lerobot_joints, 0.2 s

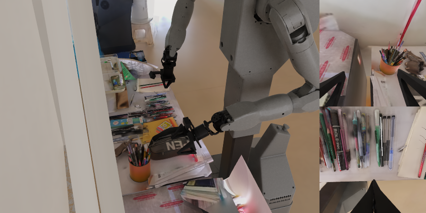R joints -37 -66 92 104 -110 -22 -43, 336 -321 96, 9 -1 -100, -1 -100 1, 0. L joints -29 7 7 -115 8 22 3, 453 298 256, 90 0 -43, 0 -100 0, 89. Torso joints -106. Base. Head -25 62. Camera 815 1452 1469, -19 -75 -64, -97 24 0
{"right_j1.pos": -36.8, "right_j2.pos": -65.7, "right_j3.pos": 91.9, "right_j4.pos": 103.7, "right_j5.pos": -110.4, "right_j6.pos": -22.2, "right_j7.pos": -42.7, "right_grip.pos": 0, "left_j1.pos": -29.1, "left_j2.pos": 7.0, "left_j3.pos": 6.9, "left_j4.pos": -115.1, "left_j5.pos": 8.1, "left_j6.pos": 22.2, "left_j7.pos": 3.4, "left_grip.pos": 99, "t1.pos": -105.8, "forward.pos": 0.0, "left.pos": 0.0, "turn_left.pos": 0.0, "pan.pos": -24.7, "tilt.pos": 61.7}

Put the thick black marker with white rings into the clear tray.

{"right_j1.pos": -33.0, "right_j2.pos": -63.7, "right_j3.pos": 89.7, "right_j4.pos": 103.6, "right_j5.pos": -109.3, "right_j6.pos": -21.2, "right_j7.pos": -43.5, "right_grip.pos": 0, "left_j1.pos": -29.1, "left_j2.pos": 7.0, "left_j3.pos": 6.9, "left_j4.pos": -115.1, "left_j5.pos": 8.1, "left_j6.pos": 22.2, "left_j7.pos": 3.4, "left_grip.pos": 99, "t1.pos": -105.8, "forward.pos": 0.0, "left.pos": 0.0, "turn_left.pos": 0.0, "pan.pos": -24.7, "tilt.pos": 61.7}
